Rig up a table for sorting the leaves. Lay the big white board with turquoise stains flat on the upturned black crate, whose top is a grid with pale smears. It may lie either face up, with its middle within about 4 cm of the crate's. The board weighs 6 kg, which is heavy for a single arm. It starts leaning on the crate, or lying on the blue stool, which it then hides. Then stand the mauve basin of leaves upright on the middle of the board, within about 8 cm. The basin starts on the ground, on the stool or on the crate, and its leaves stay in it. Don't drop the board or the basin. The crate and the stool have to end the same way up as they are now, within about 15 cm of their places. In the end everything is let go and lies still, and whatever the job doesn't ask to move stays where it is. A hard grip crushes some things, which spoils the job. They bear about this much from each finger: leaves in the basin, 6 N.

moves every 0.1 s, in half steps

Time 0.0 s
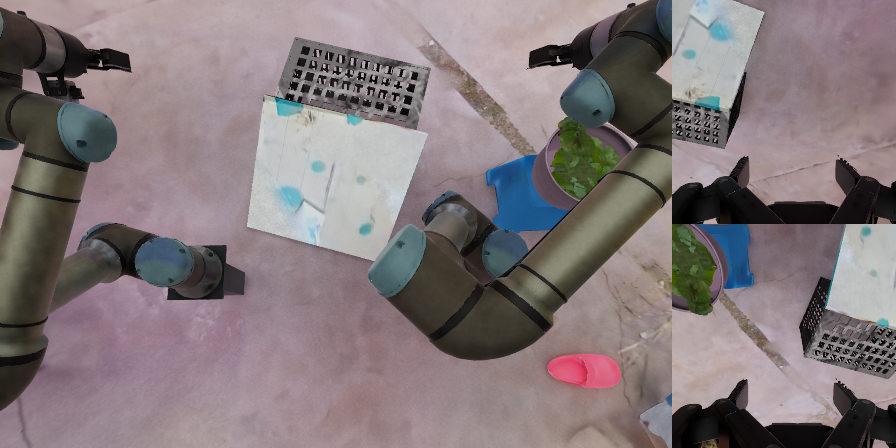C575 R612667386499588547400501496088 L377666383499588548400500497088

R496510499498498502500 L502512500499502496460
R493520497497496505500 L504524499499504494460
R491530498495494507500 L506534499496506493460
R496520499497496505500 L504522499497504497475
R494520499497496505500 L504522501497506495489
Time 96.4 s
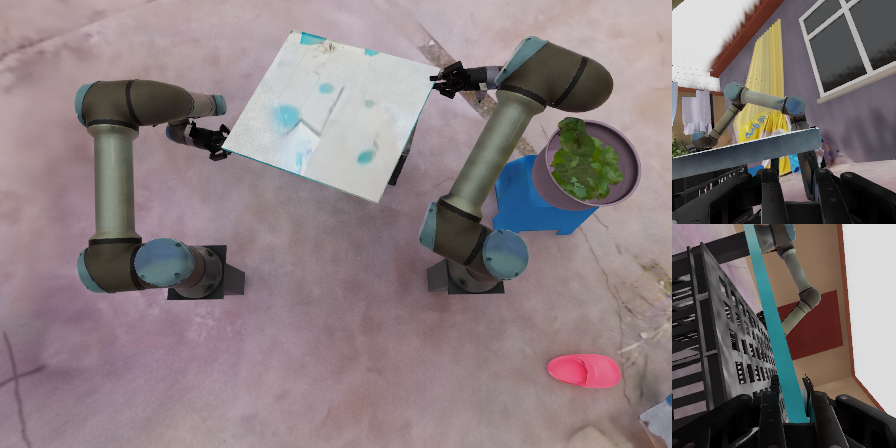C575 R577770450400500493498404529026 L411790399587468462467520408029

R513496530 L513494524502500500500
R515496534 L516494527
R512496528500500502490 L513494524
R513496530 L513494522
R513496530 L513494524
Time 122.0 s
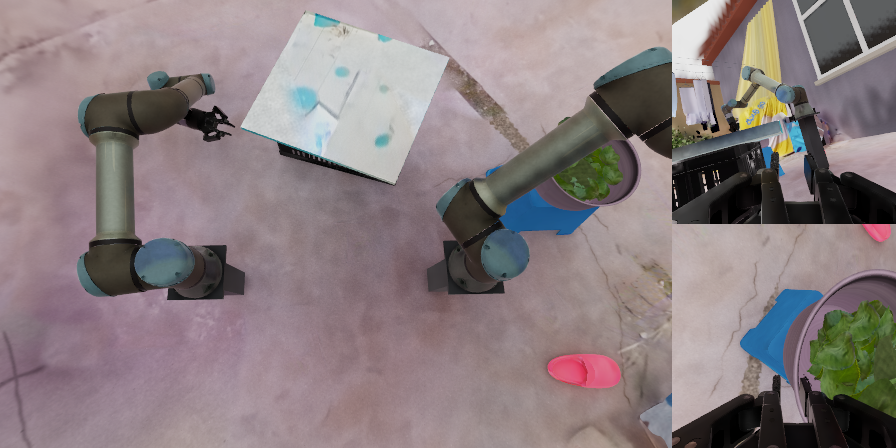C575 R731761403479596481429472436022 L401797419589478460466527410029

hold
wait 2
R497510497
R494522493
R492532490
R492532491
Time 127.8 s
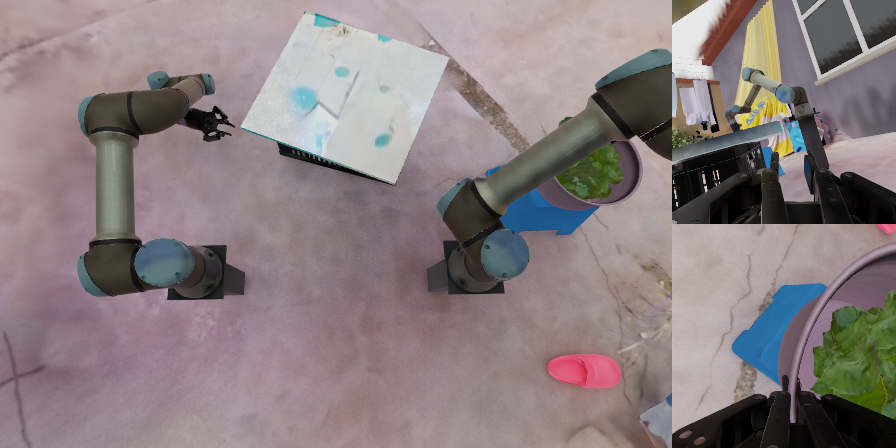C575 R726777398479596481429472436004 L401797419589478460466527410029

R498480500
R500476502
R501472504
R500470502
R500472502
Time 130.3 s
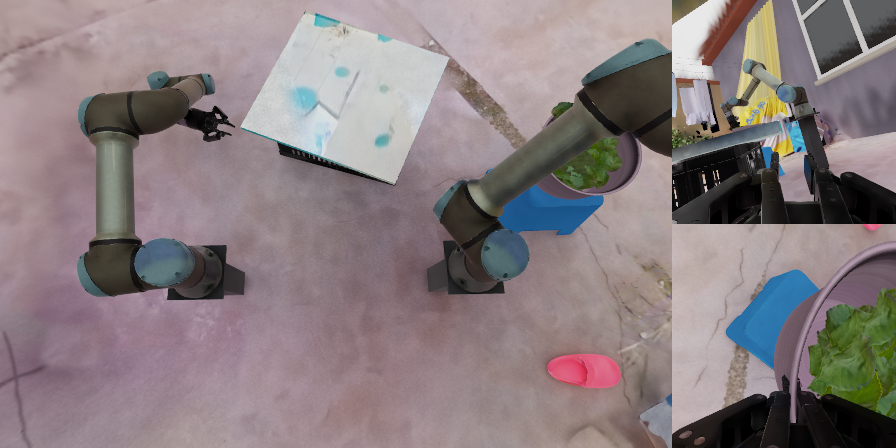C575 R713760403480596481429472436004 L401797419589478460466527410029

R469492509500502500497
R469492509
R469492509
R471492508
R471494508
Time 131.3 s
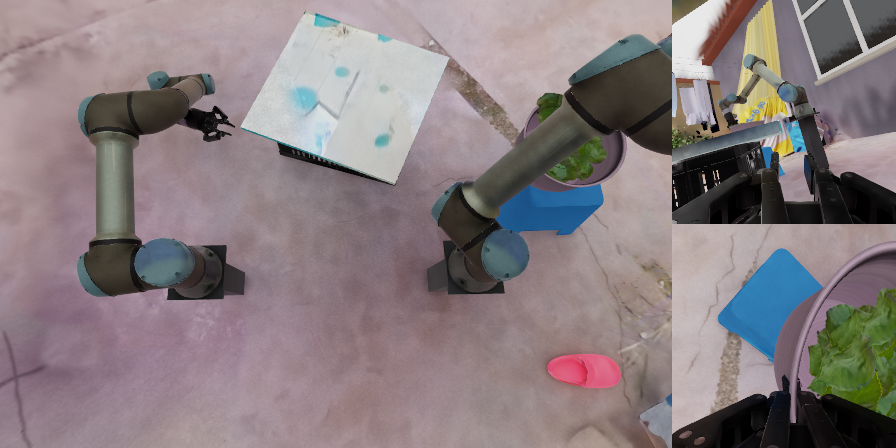C575 R700756408479596482428472437004 L401797419589478460466527410029

R469494509
R471494508
R471494508500502500497
R469496509
R467496509
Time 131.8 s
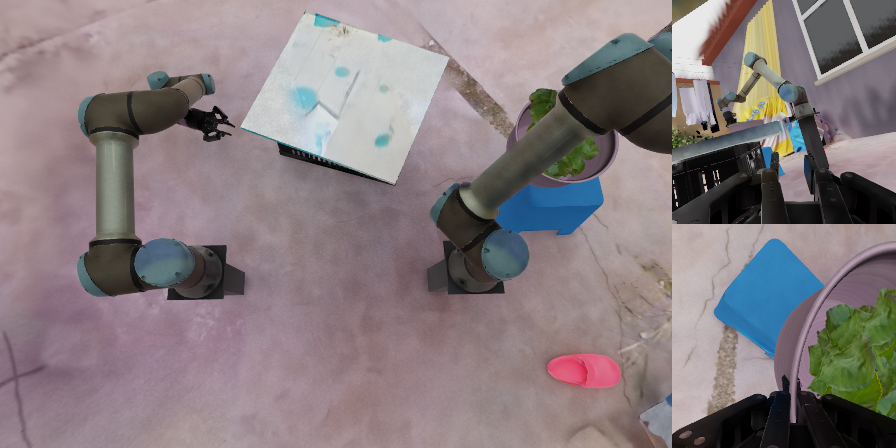C575 R693754410479596482427472437004 L401797419589478460466527410029

R467496509
R470494511
R469496509498502500497
R469494509
R469496509
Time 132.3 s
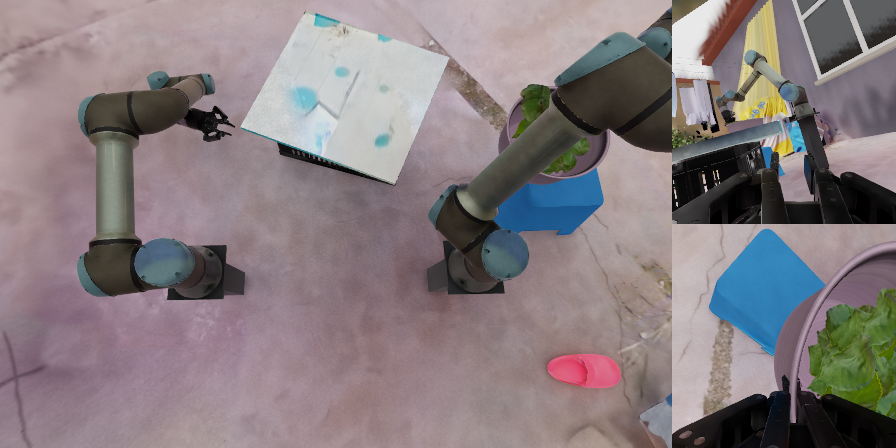C575 R686753412479596481426472438004 L401797419589478460466527410029

R469496509
R469496509500502500497
R467496509
R470496511
R468496511
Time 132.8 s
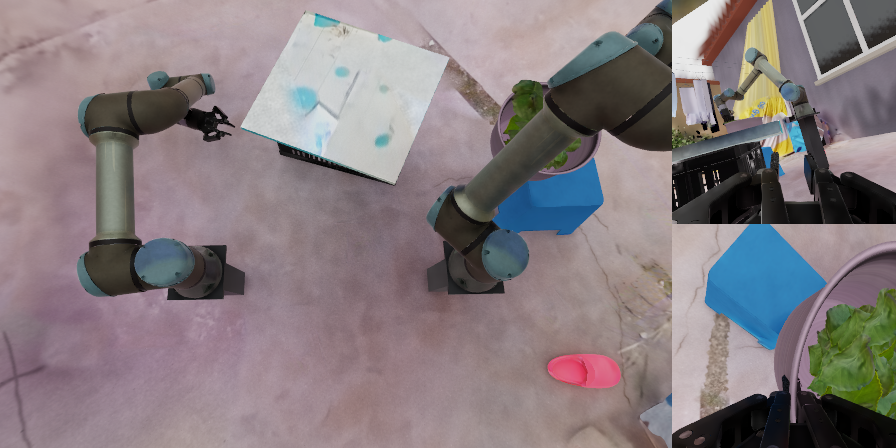C575 R680751415479596482426472439004 L401797419589478460466527410029

R469496509
R467496509500502500497
R471496508
R469496509
R469496509
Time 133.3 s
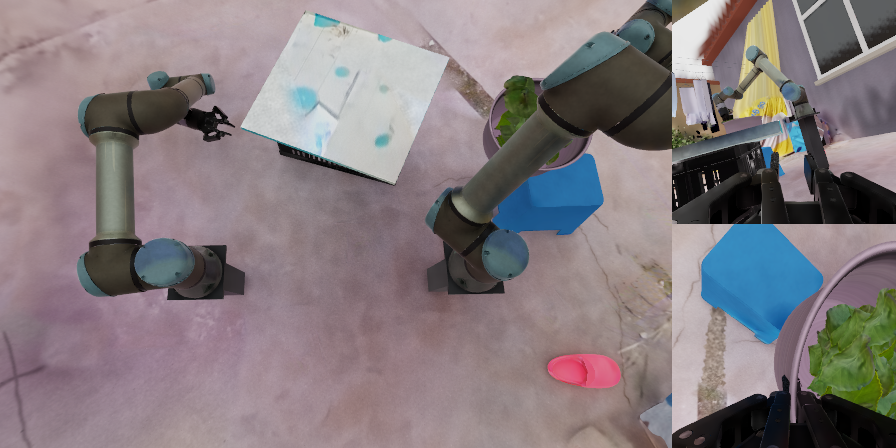C575 R673750417480596482425473439004 L401797419589478460466527410029

R467496509500502502497
R470496511
R469496509
R467498509
R467496509498502500497
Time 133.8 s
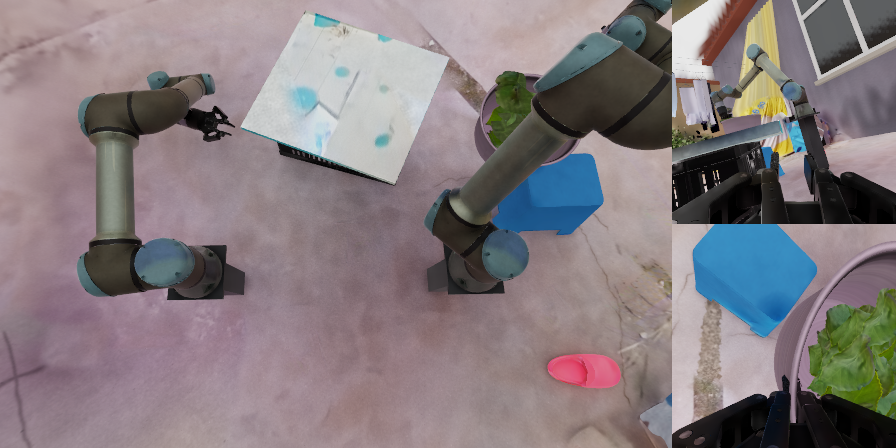C575 R666749420479596483425473440004 L401797419589478460466527410029

R469498509
R471496508
R472496510500502500497
R467496509
R467496509
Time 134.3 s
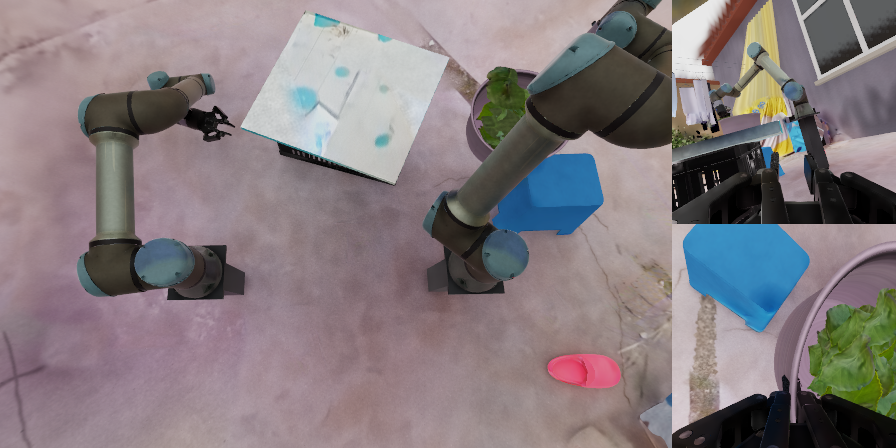C575 R659747422479596482424472441004 L401797419589478460466527410029

R467496509
R469498509500502500497
R467498509
R471498508
R469496509
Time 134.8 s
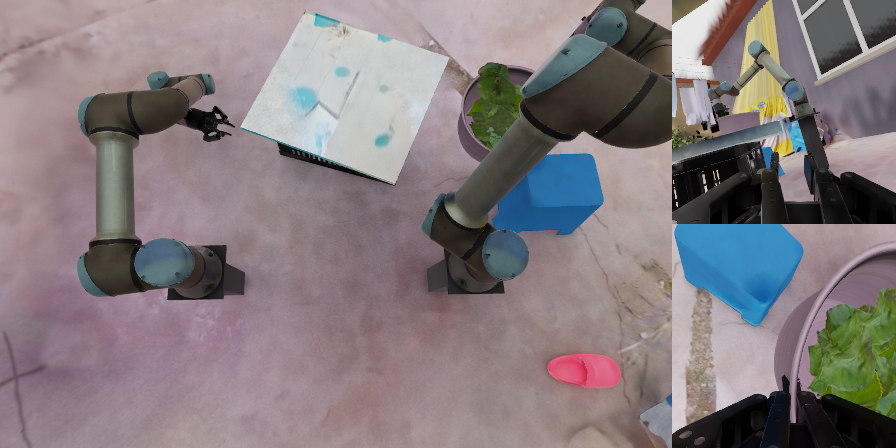C575 R653746424479596483423473442004 L401797419589478460466527410029

R471496508500502502497
R467496509
R469498509
R467498509500502500497
R467498509
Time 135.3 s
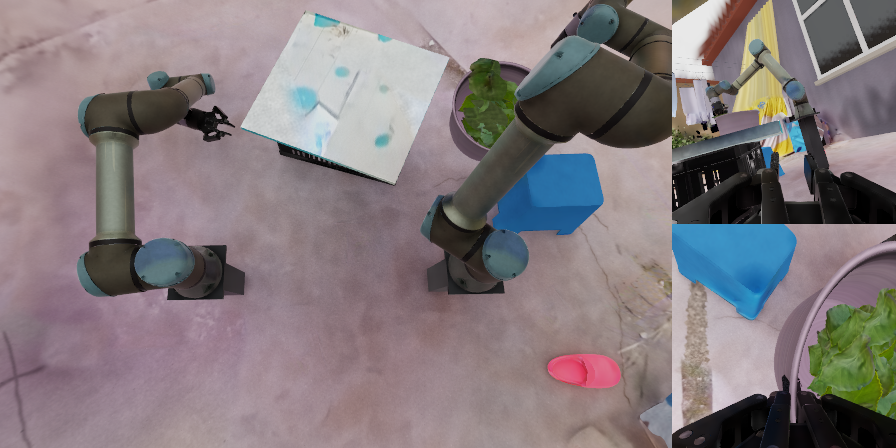C575 R646745427478596483423472443004 L401797419589478460466527410029

R467498509
R471498508498502500497
R471498508
R470496511
R468498511
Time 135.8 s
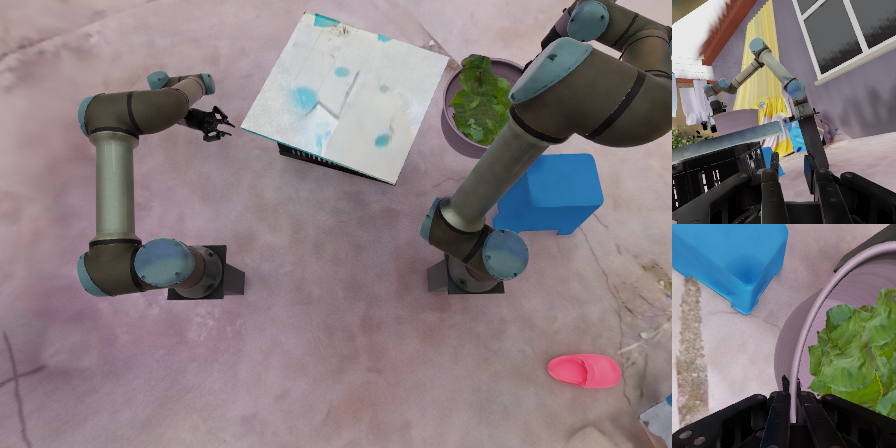C575 R639744429478596483422472444004 L401797419589478460466527410029

R470496511500502500497
R470496511
R470496511
R468498511500502500497
R472496510
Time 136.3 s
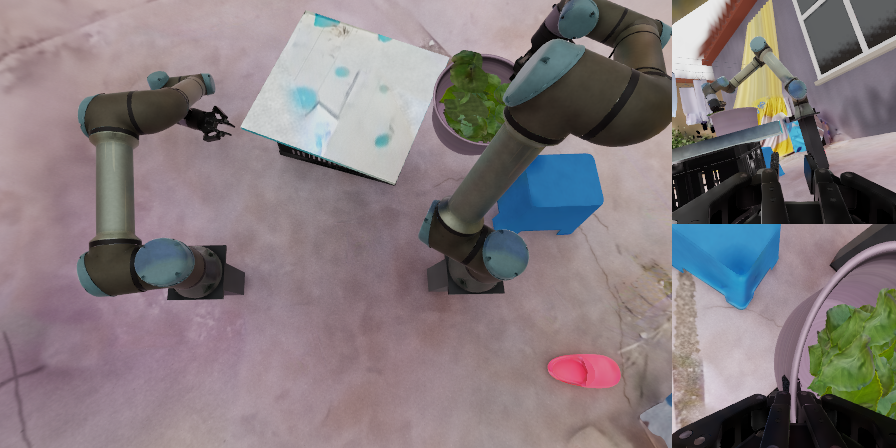C575 R632743431478596483421472445004 L401797419589478460466527410029

R472496510
R472496510500502500497
R468498511
R468498511
R468498511500502502497
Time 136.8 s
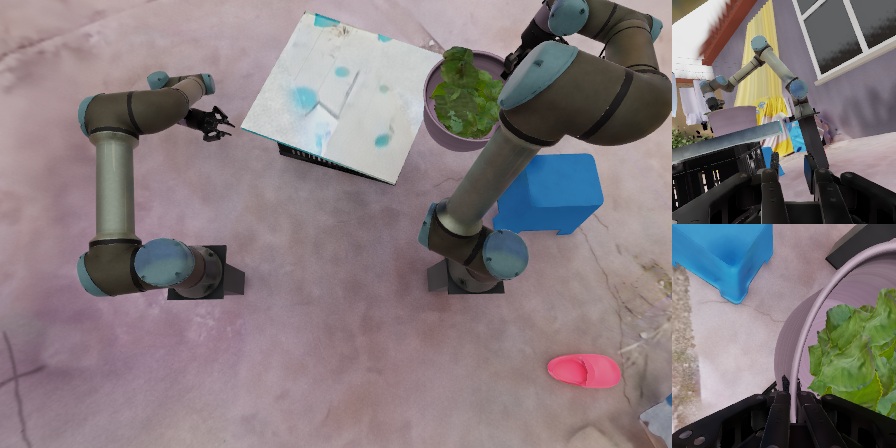C575 R625742434478596483420472446004 L401797419589478460466527410029

R470496511
R470496511
R472496510
R472498512500502500497
R470498511
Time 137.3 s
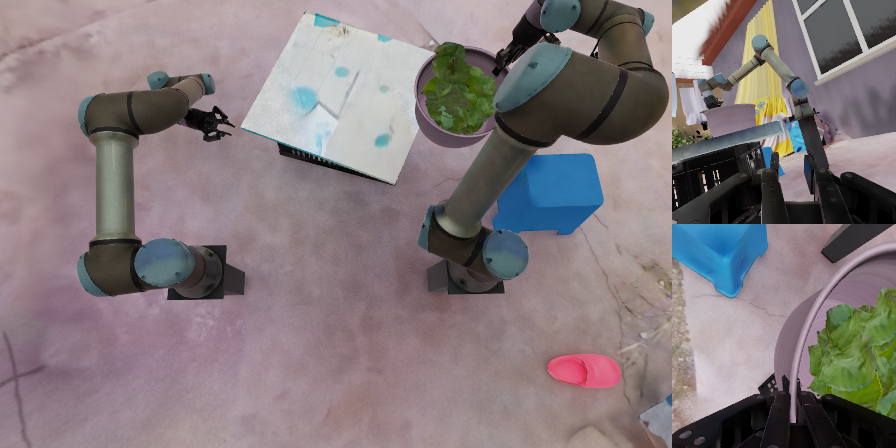C575 R618741436477596484420472447004 L401797419589478460466527410029

R468500511
R468500511500502500497
R470500513
R470502511
R470502511
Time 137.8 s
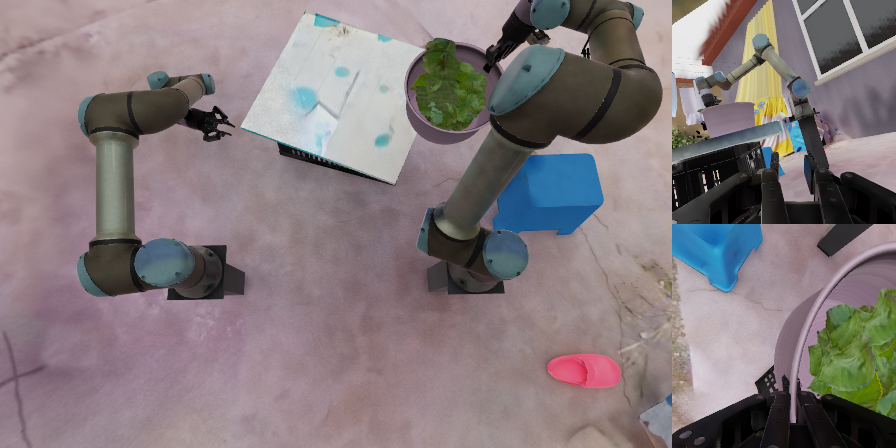C575 R611740438477596485419472448004 L401797419589478460466527410029

R472502510500502500497
R472502512
R470502513
R468502511500502500497
R468502511
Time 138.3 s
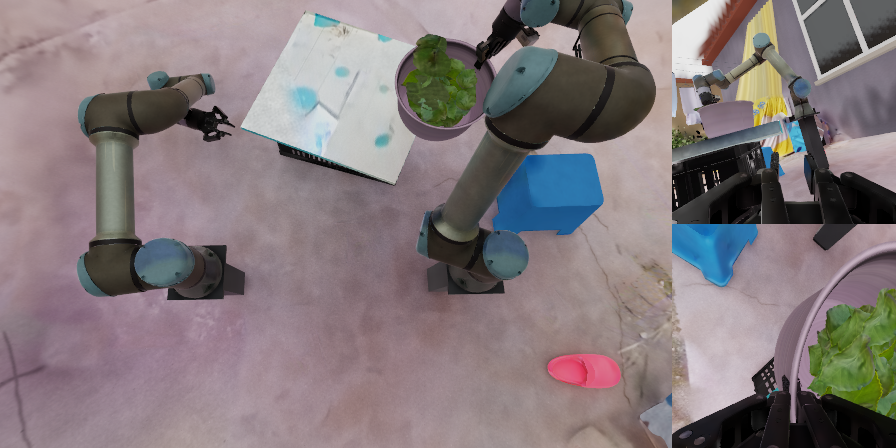C575 R605739441477596485418473449004 L401797419589478460466527410029

R470504511
R468504511
R468504511498502502497
R472502510
R472502510
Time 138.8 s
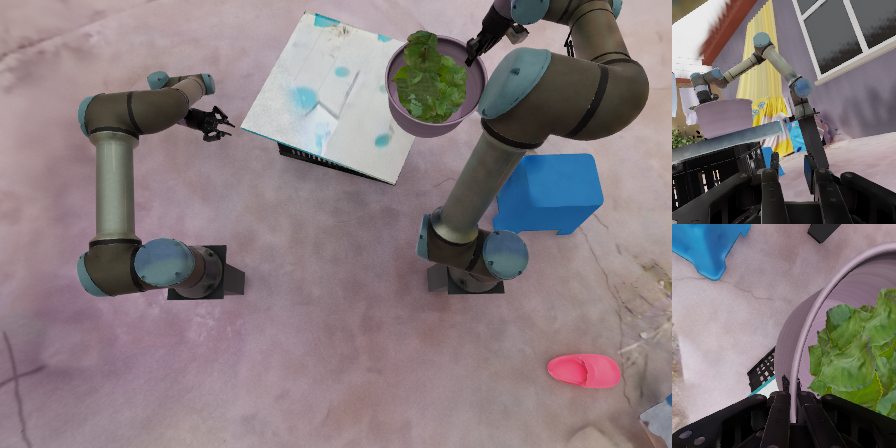C575 R598739443476596485418472450004 L401797419589478460466527410029

R472504510500502500497
R468504511
R468504511
R468504511
R468504513
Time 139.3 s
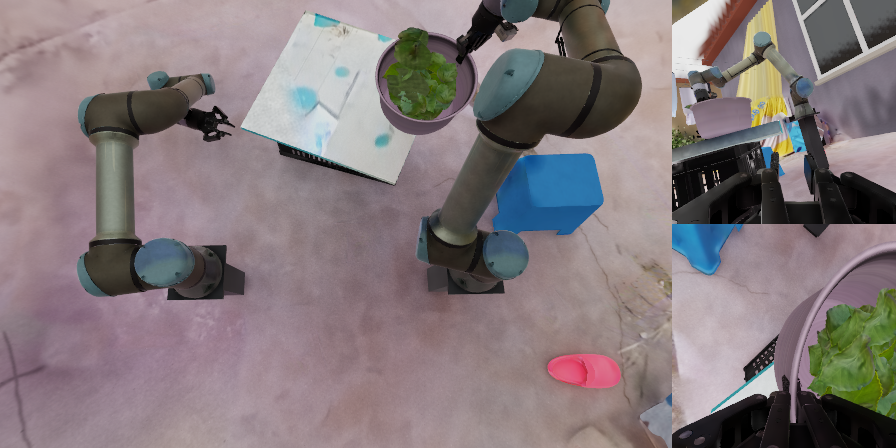C575 R591739446477596486417473451004 L401797419589478460466527410029

R470504513498502500497
R472504510
R471506508
R470506511
R468506511500502500497
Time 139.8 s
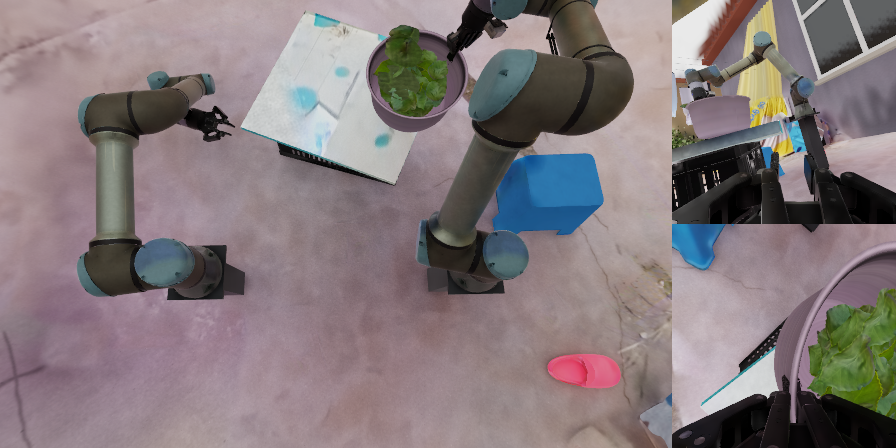C575 R584739448477596485417472452004 L401797419589478460466527410029

R468504513
R468504511
R468506513
R468506511500502500497
R472506510
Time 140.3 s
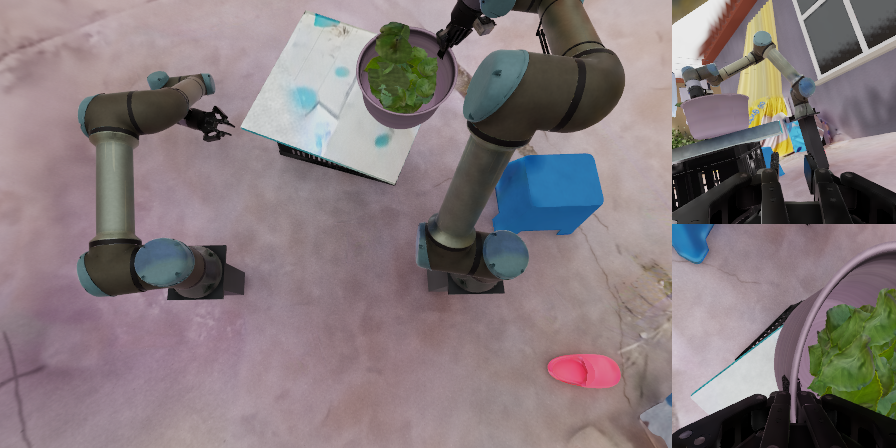C575 R577739450477596486416473453004 L401797419589478460466527410029

R472506510
R472506510
R468506511498502502497
R468506511
R468508511
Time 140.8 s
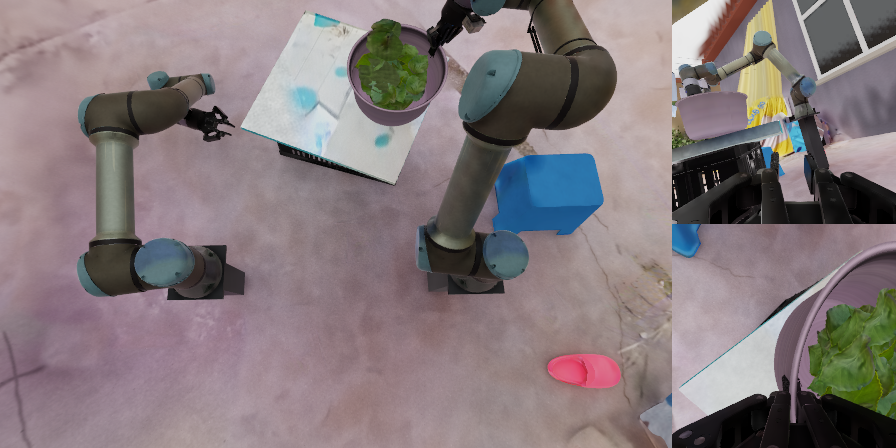C575 R570739453476596486416472454004 L401797419589478460466527410029

R468508511
R468506513
R472506512500502500497
R472508510
R470508511
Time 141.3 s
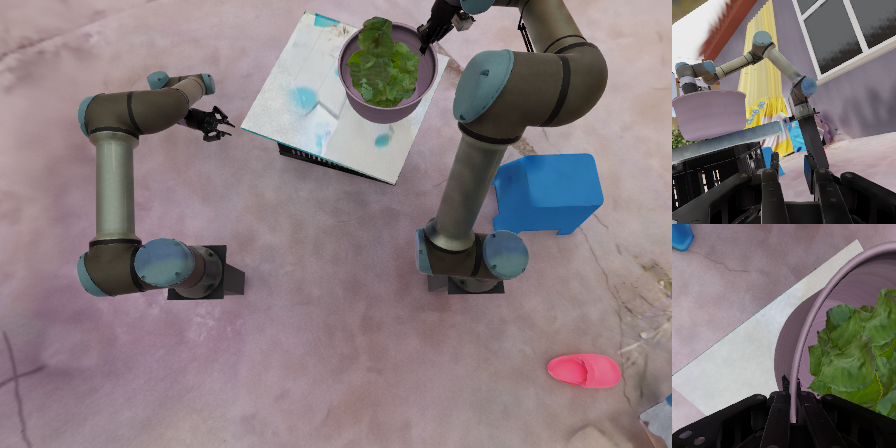C575 R563740455476596486415472454004 L401797419589478460466527410029

R468508511
R468508511
R470510511
R468508513500502500497
R468508513
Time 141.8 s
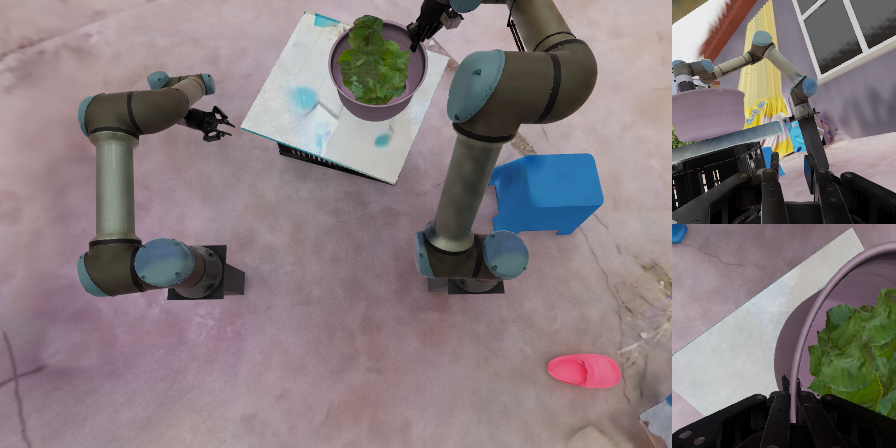C575 R556741458476596486415472455004 L401797419589478460466527410029

R470508511
R472510510
R472510510
R470510513
R468510511
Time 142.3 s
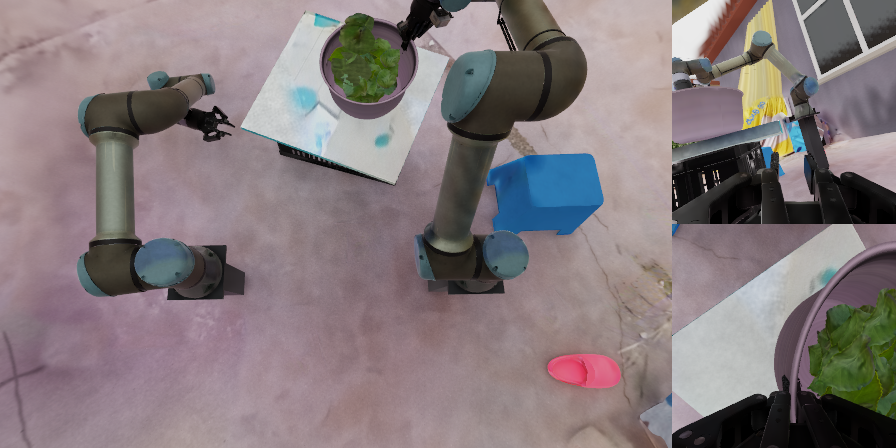C575 R550742460476596487415473455004 L401797419589478460466527410029

R468512511
R468512511498502500497
R470510513
R472510510
R473512508
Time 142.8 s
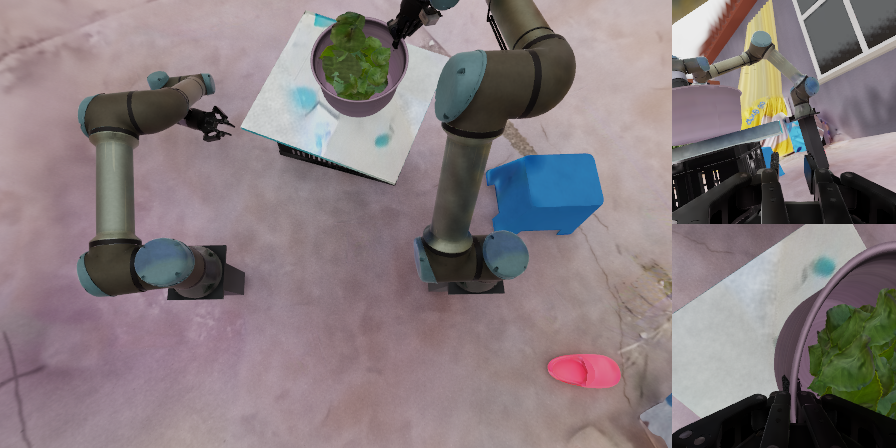C575 R543743462476596486415472456004 L401797419589478460466527410029

R477514507
R479514509
R481514508
R481514508
R485512505
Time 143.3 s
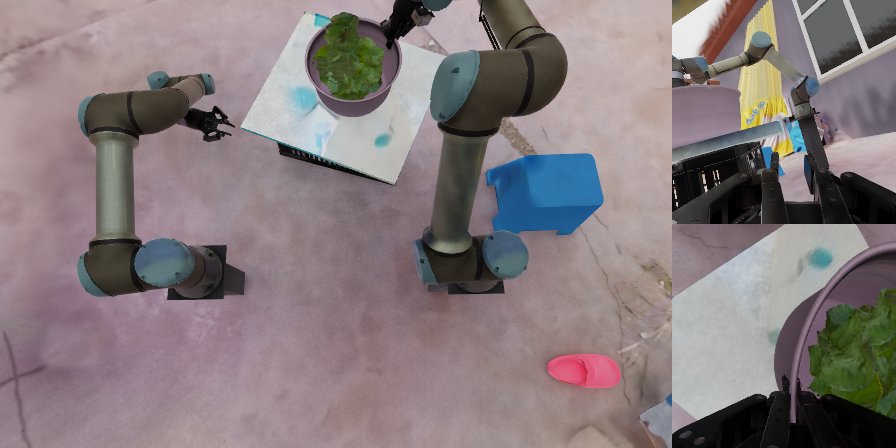C575 R539745464476596486415472456004 L401797419589478460466527410029

R485512505
R487510505
R487510505
R491510504
R491510504
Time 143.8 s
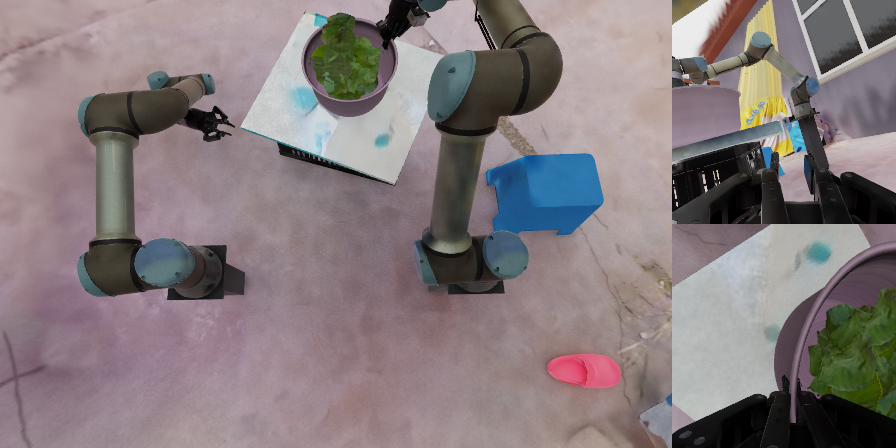C575 R536746465476596486415472456004 L401797419589478460466527410029

R493508504
R495510503
R498512500
R498514500
R498512498
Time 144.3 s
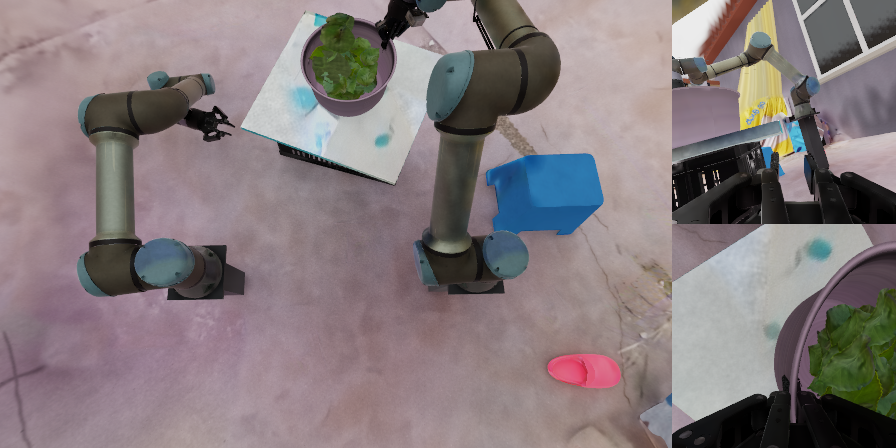C575 R535747465476596487415472456004 L401797419589478460466527410029

R500514498
R500510498
R500512498
R500512500
R500512500
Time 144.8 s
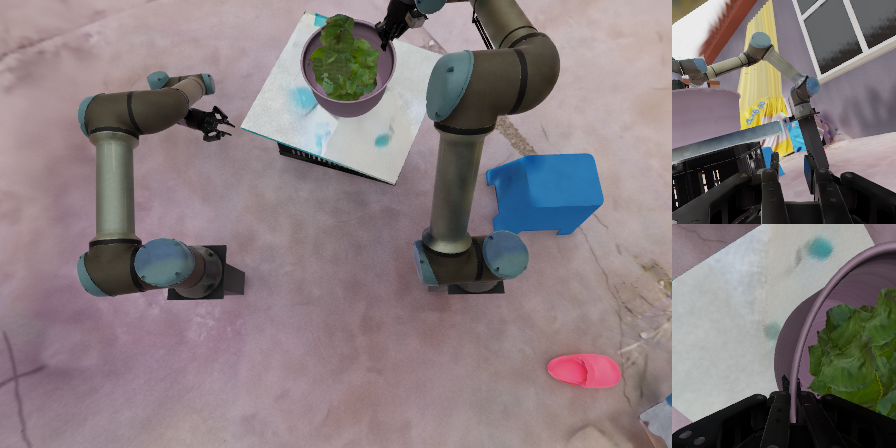C575 R535749465476596486415472456004 L401797419589478460466527410029

R500512500
R500510500
R500512498
R500512498
R500514498
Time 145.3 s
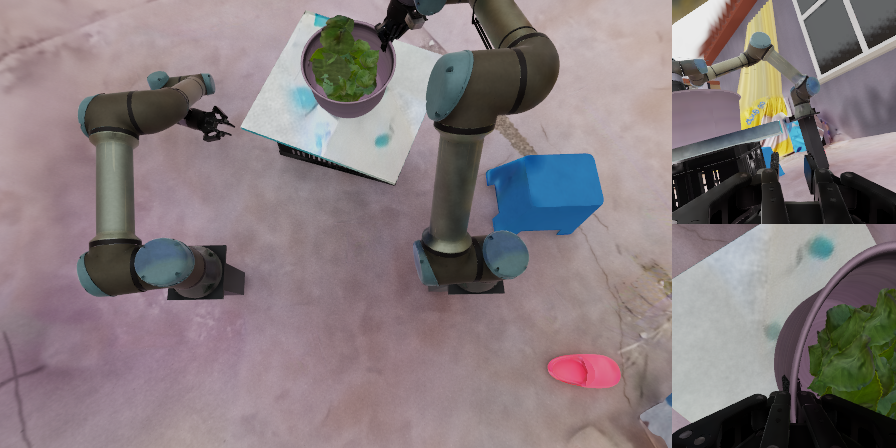C575 R535750465476596486415472456004 L401797419589478460466527410029

R500512500
R500510498
R500508498
R500506498
R500506500
R500506500
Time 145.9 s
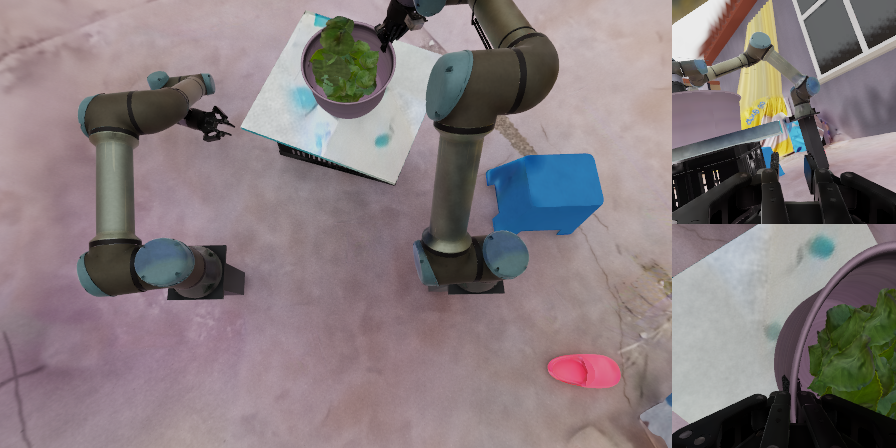C575 R535750465476596486415472456004 L401797419589478460466527410029

R500504500
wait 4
R500504500
R500506500
R500508500
R500508498
R500508498
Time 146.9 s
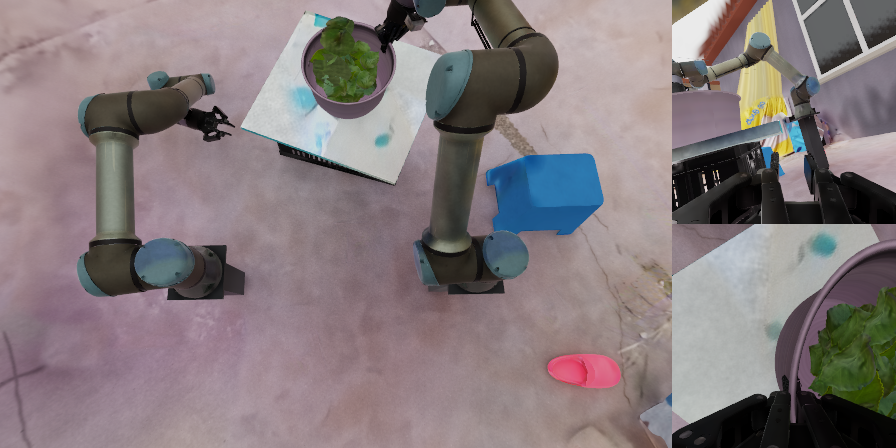C575 R535751466476596487415472456003 L401797419589478460466527410029

R499506496
R499504496
R499502496
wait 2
R502504500
R507508503
R511510506500500500514
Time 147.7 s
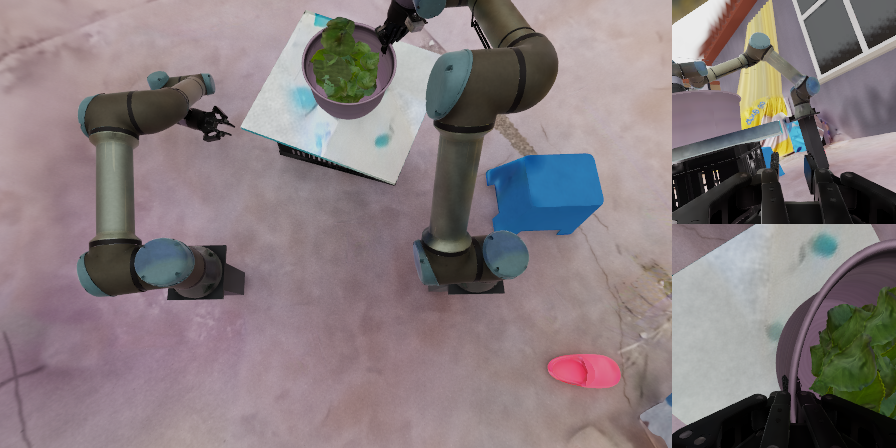C575 R536753466476596486415472456003 L401797419589478460466527410029

R516510507500500500510
R514500507502500500510
R509494502
R507482503
R509470504
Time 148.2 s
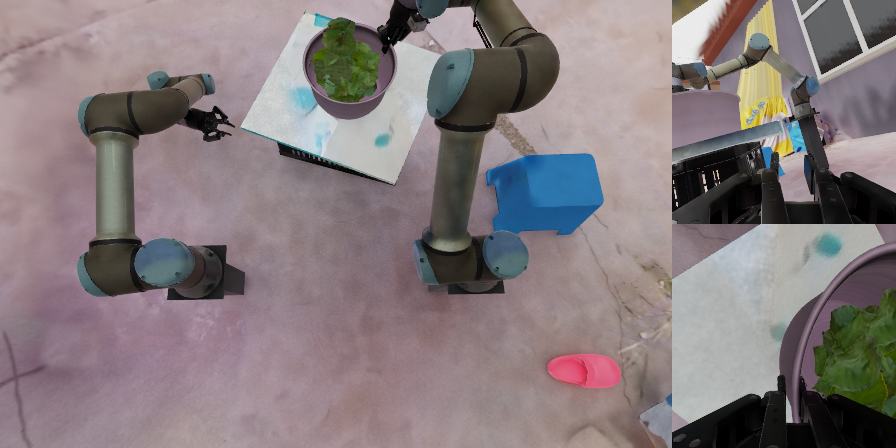C575 R538752466475596486415472456013 L401797419589478460466527410029

R509476506
R509474506
R509472506
R511462506
R511462506
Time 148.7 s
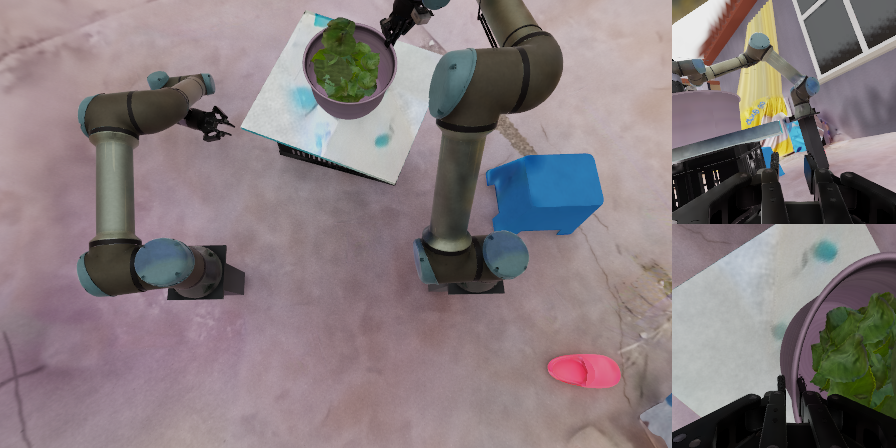C575 R539747467475596486415472456013 L401797419589478460466527410029

R509472504
R509472506 L500500500500500500515
R509470506 L500500500500500500515
R512462508 L500500500500500500514
R511462506
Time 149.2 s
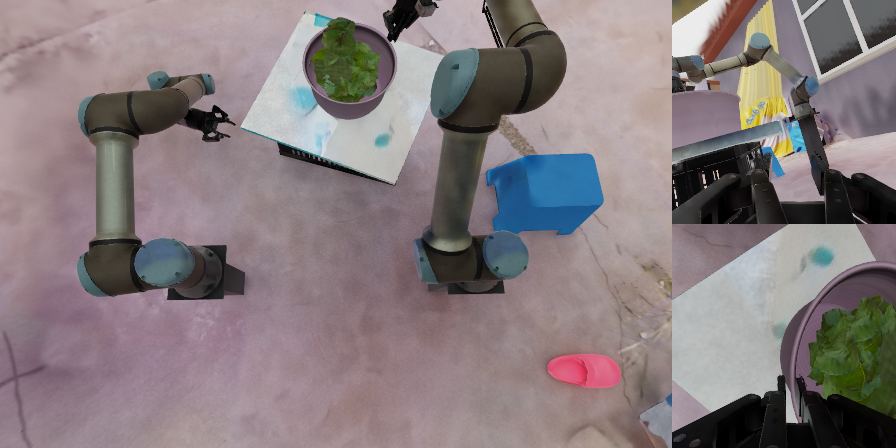C575 R541741468475596486415472456013 L401797419589478460466527410044

R511462506
R511464506
R514464507500502500516 L500500500500500500515
R516466509500502500516 L500500500500500500515
R518464508500500500516 L500500500500500500514
